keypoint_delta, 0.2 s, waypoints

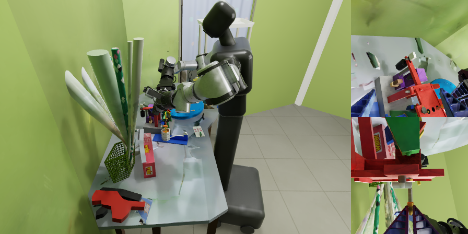R -66 650 1140, -7 49 -87, 98 -14 -16, 7. L -123 588 996, -60 44 66, 36 -59 72, 82. Camera 886, 0 57 82, 100 0 0

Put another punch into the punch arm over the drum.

R499503501505497499491499501 L500500500501497503498502496
